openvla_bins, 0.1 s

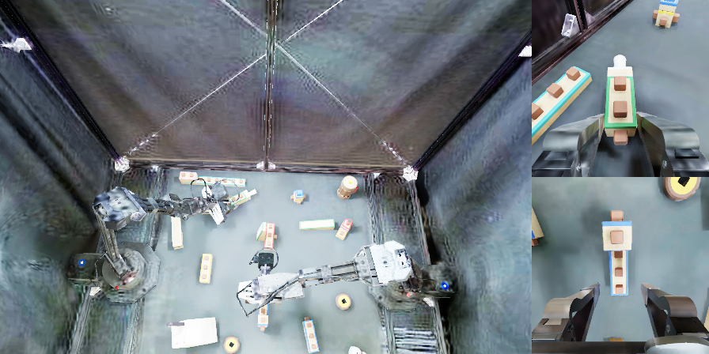R -8 384 1081, -2 45 89, -100 -6 0, 51. L -127 97 1323, 71 -8 70, 46 80 -38, 31. Camera 1246, 2 -44 -90

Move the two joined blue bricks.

128 128 128 128 128 128 217 128 128 128 128 128 128 197
